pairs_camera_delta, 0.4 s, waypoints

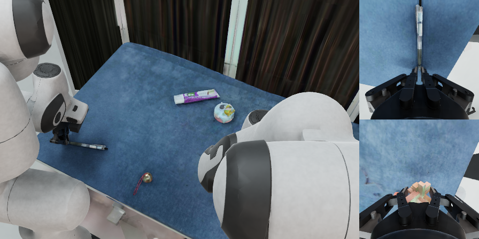R 179 201 988, 0 61 79, -23 77 -60, 55. L -382 65 1164, -12 59 80, -18 78 -60, 9. Camera 986, 0 -61 -79

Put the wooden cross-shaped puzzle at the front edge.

R: position x=+40 y=+44 z=-34 rotation rx=-0.1 ry=+0.1 rz=+0.1 grip=-40 | L: position x=+2 y=+0 z=+0 rotation rx=+0.0 ry=-0.1 rz=+0.0 grip=-9
